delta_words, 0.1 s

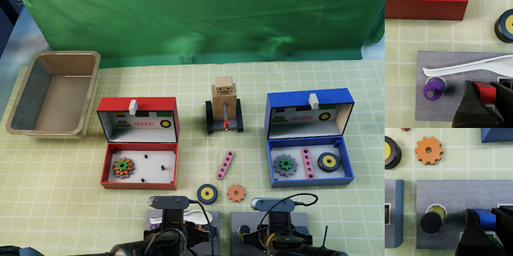R 119 807 164, 1 92 38, 100 0 -3, 29. L -97 808 175, 1 93 38, 100 0 -5, 29. Camera 851, -7 87 49, 100 8 0

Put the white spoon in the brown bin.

R left 2 up 19 near 7 tipaway 0 open 1 L up 22 near 8 tipaway 0 open 1
